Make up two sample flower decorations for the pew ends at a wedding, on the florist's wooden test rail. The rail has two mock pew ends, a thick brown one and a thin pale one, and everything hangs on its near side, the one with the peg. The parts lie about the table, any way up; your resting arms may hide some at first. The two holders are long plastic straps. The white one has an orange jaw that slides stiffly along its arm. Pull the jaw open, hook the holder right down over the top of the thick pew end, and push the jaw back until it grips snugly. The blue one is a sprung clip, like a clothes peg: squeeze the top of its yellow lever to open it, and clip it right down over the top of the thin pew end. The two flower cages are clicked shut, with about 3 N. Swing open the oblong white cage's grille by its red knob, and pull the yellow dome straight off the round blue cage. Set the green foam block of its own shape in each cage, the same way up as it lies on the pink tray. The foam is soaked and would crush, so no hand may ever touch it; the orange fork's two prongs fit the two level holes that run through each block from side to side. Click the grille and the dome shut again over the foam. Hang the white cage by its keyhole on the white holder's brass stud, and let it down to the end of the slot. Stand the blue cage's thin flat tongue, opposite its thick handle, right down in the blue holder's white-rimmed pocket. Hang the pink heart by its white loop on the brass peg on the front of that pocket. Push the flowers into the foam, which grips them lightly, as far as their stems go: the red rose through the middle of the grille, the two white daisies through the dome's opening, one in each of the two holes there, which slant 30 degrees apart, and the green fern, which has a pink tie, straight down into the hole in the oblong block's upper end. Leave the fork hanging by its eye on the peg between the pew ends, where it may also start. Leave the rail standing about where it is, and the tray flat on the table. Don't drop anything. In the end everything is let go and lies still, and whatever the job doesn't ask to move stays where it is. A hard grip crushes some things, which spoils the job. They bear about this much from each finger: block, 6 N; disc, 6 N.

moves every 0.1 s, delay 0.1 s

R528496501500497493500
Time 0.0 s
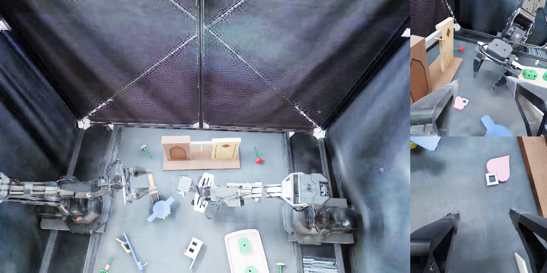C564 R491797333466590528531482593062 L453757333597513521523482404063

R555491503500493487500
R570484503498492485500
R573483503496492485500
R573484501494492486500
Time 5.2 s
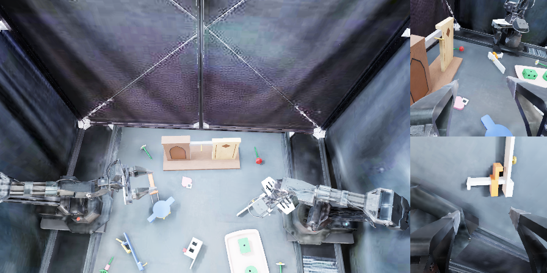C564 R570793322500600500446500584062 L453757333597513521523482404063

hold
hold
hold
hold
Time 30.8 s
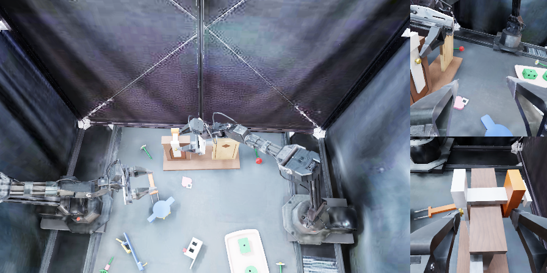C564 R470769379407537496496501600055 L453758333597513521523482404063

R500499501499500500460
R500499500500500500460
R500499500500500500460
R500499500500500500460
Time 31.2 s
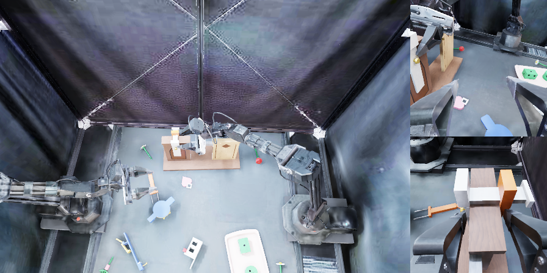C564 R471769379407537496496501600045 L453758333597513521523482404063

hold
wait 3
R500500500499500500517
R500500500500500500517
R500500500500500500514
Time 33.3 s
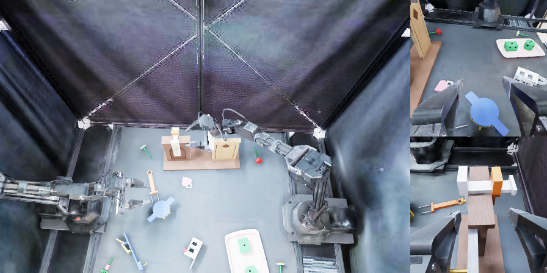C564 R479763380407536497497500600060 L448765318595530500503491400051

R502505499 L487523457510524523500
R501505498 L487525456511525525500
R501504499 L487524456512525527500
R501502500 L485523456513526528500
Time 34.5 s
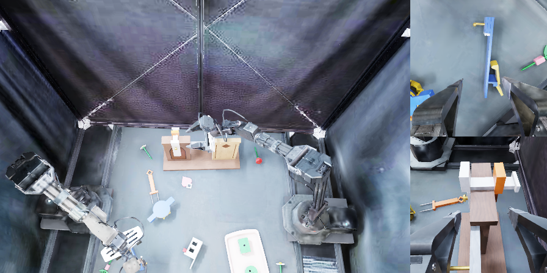C564 R480765379407537496496501600060 L429792274506599491416501446051

L499516492504505504500
L502504496
L502497497
L502495498
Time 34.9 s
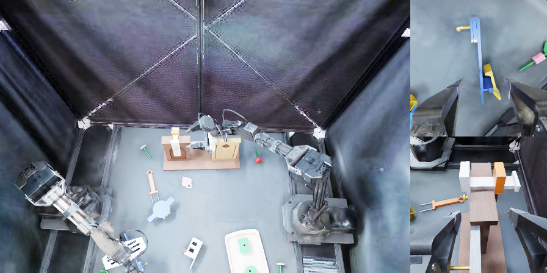C564 R480765379407537496496501600060 L427799271499600499412498452051

L502495498
L502495498
L502495499
L501496498
L500497499
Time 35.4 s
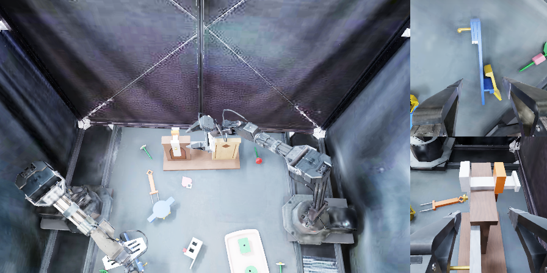C564 R480765379407537496496501600060 L428798271499600498412499452051

L500498500
hold
hold
hold
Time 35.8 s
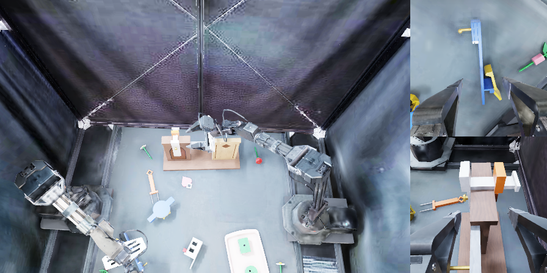C564 R480765379407537496496501600060 L428797271500600498412499452051

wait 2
L501514497501499501476
L501524494501498501476
L501530493501498502486
L498525496
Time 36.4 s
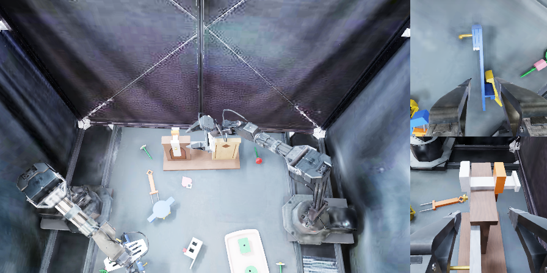C564 R480765379407537496496501600060 L429801269500600497412499452028

L498522500
L497521501
L497519502
L496515502
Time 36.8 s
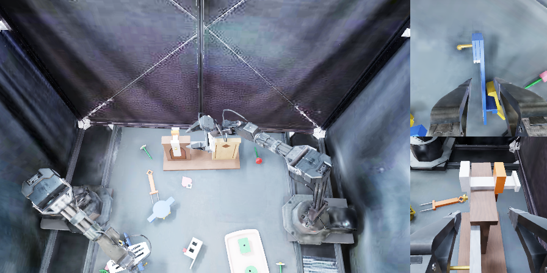C564 R480765379407537496496501600060 L430807268500600497412499452027

L496513502
L497513502
L498514502
L498513501501498501500
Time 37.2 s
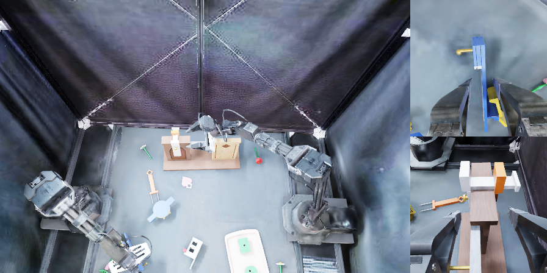C564 R480765379407537496496501600060 L430810267500600497412499452027

L498513501
L497510502
L496508503
L495506503
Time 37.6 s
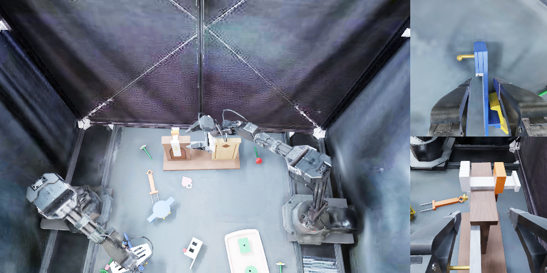C564 R480765379407537496496501600060 L431812267500600497413499451027

L495506503
L496505503
L495505503
L496505503
L498502501
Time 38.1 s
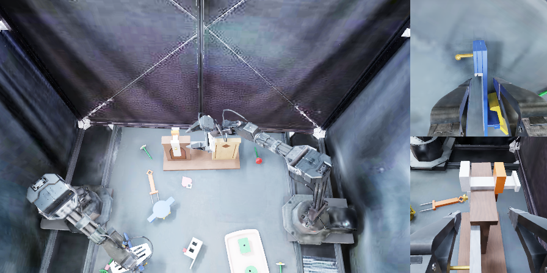C564 R480765379407537496496501600060 L430813267500600498413498450027

hold
hold
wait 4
L500500500499500500474
L501500500499500499474
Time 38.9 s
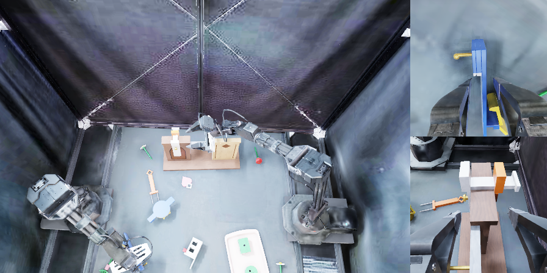C564 R480765379407537496496501600060 L430814267499600498413498450020

L501500500500500499487
hold
hold
hold
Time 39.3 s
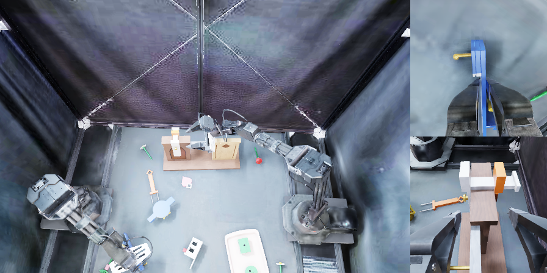C564 R480765379407537496496501600060 L430814267499600498413498450004

R499486481501492500500 L507473502500504497497
R499470462503484500500 L512447504500507495497
R500459449505478500500 L523440514506518490497
R501456441506475500500 L531447526511528486497
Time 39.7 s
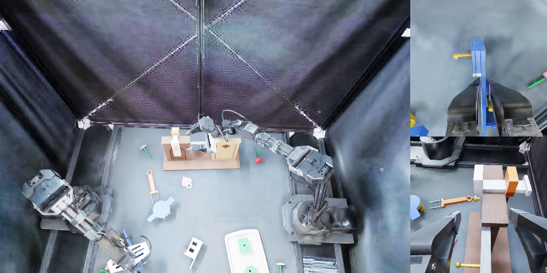C564 R480761373409539487487500599060 L431805269501600500410501456004

R501463436507473498500 L538457536518535486497
R504468439507474496500 L542460541523538486497
R504479440507474492500 L544461544527537488497
R504489438507473490500 L544461544530535490497
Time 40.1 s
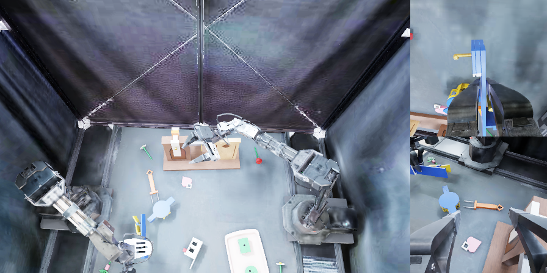C564 R480750353418544463457496590060 L442792281520596518402520502004

R506492436508472488500 L543462545533532493497
R508492435510472487500 L543463545535531496497
R505497458507482491500 L542464546538528500497
R501502481503491496500 L540466547541526503497
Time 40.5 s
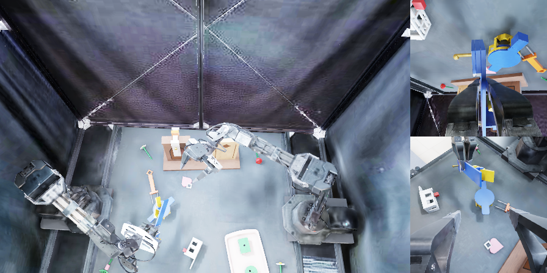C564 R482745331440558444430496571060 L456781296539582542415514551004

R499504499 L526477532527515502497
R498504504 L515486515512506500497
R498503503 L507493505504501499497
R497503503 L505495503
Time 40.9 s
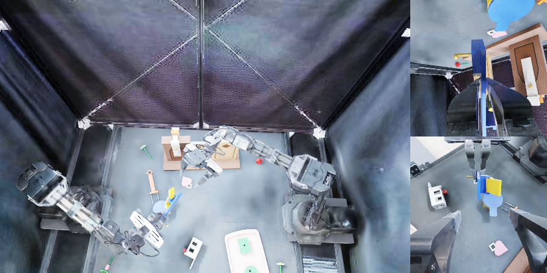C564 R483745328444560443426497568060 L464775305546569556426496567004

R498503502 L504495503
R499501502 L504495502
L503496502
L502498501
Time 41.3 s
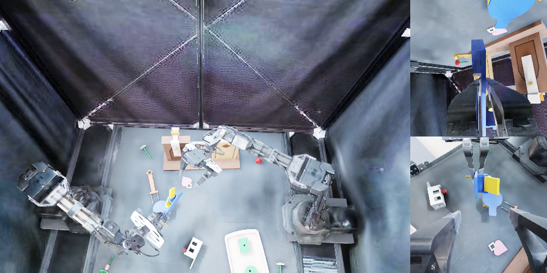C564 R482746328445560443426497568060 L465774305547568556426495567004

L502499500
hold
hold
hold
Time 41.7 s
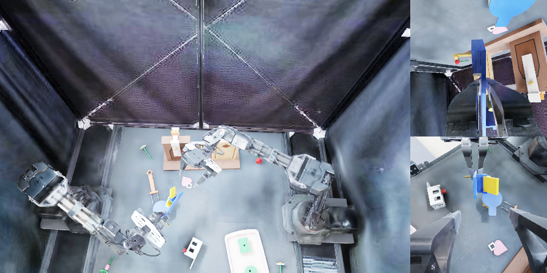C564 R482746328445560443426497568060 L465774305547568557426496567004

hold
R493508491
R488513483499500499500
R485517480
R488517478
R491515482
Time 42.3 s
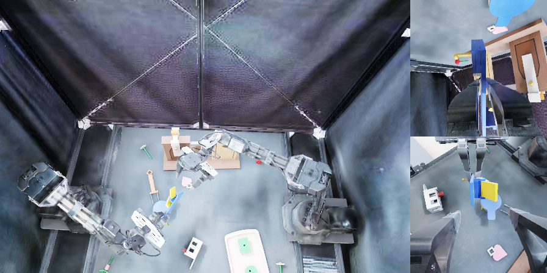C564 R478749325444560443427496568060 L465774305547568557426495567004

R493514485
R494511488
R496509489
R496509490
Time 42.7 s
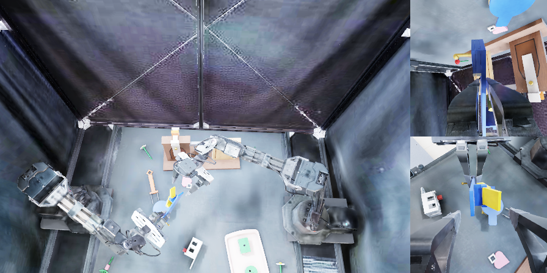C564 R475752322444560443427497568060 L465774305547568557426496567004

R495507490
R495507490
R494505490499500500500
R494504491
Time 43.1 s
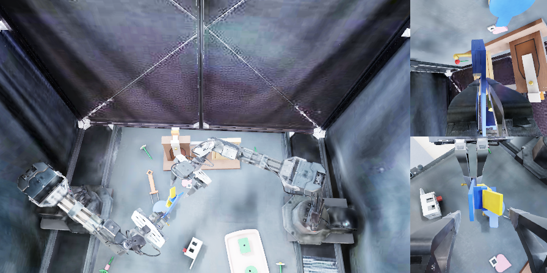C564 R473754321444560443427498568060 L465774305547568557426495567004

R496502493
R498501494
R499499495
R500500495
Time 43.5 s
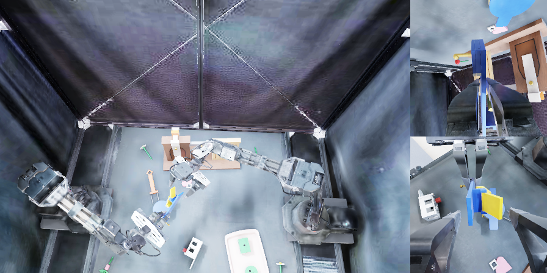C564 R472755320444560443427498569060 L465774305547568557426495567004

R500500495
R500500495
R500500497
hold
hold
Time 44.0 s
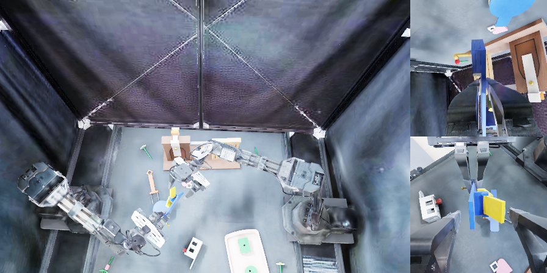C564 R472755319444560442427498568060 L465774305547568557426495567004

hold
R500500500500500501460
R501500500500500500460
R501500500500500500460
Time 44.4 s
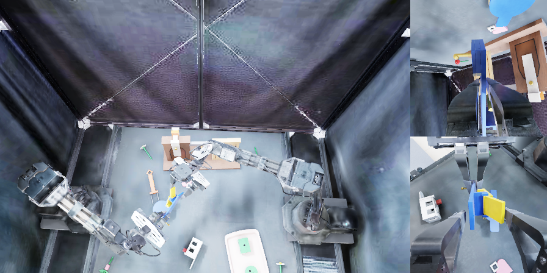C564 R472755319444560442427498568039 L465774305547568557426495567004

R501501500501500500471
R500500500501500500478
R500500500501500501479
R500501501501500500479
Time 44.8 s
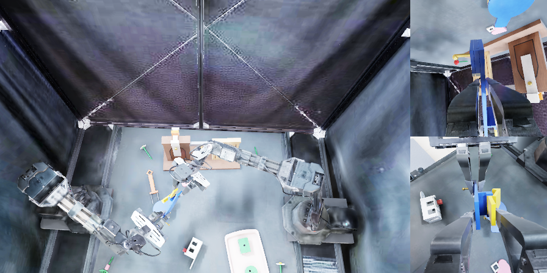C564 R472755318444560442427498568023 L465774305546568557425495566004

hold
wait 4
L500499501500500500523
L500499500500501500523
L499500500500500500516
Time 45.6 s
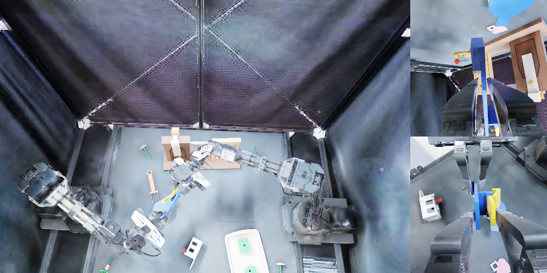C564 R472755319445561443427497568023 L465774305547567557426495567017

R500498499 L497501500
R500497499 L498501501
R500498499 L498501501
R500498501
